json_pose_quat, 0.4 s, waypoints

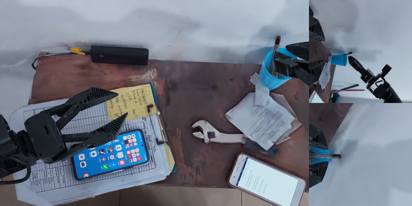R 503 -203 128, 60 35 -72, 50 -86 0, 26. L 359 116 158, 51 -86 -7, -86 -51 0, 40. Camera 163 39 775, 32 2 -95, 6 -100 0
{"right": {"position": [0.503, -0.203, 0.128], "rotation": [0.100, -0.895, -0.242, -0.362], "gripper": 0.026}, "left": {"position": [0.359, 0.116, 0.158], "rotation": [0.338, 0.633, -0.363, 0.594], "gripper": 0.040}}

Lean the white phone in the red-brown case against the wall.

{"right": {"position": [0.465, -0.213, 0.140], "rotation": [0.098, -0.895, -0.275, -0.338], "gripper": 0.030}, "left": {"position": [0.358, 0.116, 0.158], "rotation": [0.339, 0.633, -0.363, 0.594]}}
